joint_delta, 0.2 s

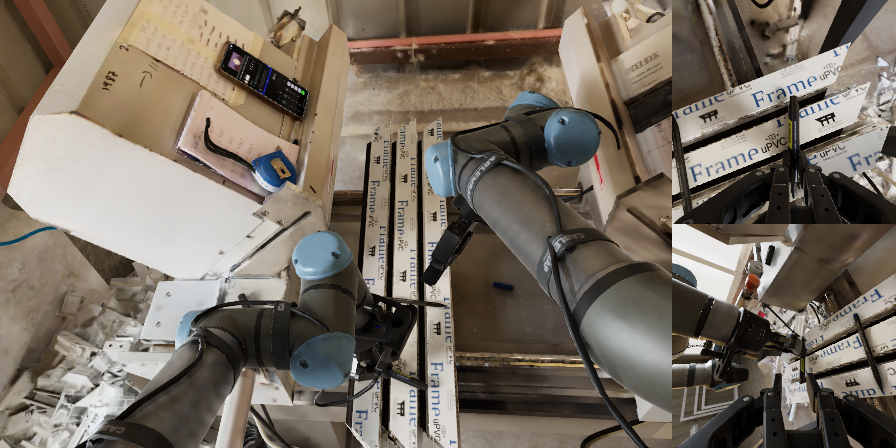R joints -69 -118 -81 -108 136 -59, 488 -4 308, -62 54 -57, 58 -18 -80, 32. L joints -87 -89 -129 -56 78 115, 385 77 182, -9 -23 -97, -93 38 0, 13. Camera 3 9 1060, 61 16 -78, 9 -99 -13

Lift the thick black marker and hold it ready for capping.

R505506484515504506501 L508519508481489502487
